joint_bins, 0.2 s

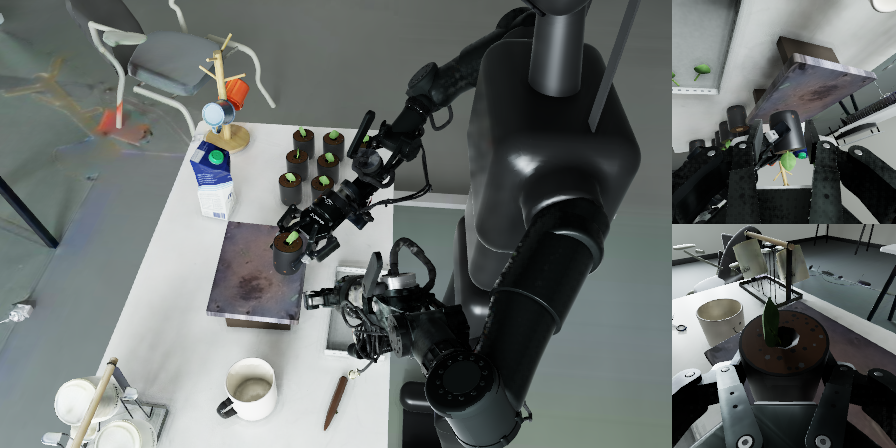R joints 37 -11 19 73 47 1 8, 429 31 157, 60 73 -33, 77 -63 1, 63. L joints -52 52 -5 -119 -59 22 -18, 338 144 192, 52 -48 -71, 83 48 28, 43. Camera 240 753 1057, 8 -67 -73, -99 -12 0

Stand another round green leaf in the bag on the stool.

112 102 132 163 129 125 148 151 94 116 151 143 153 176 179 125
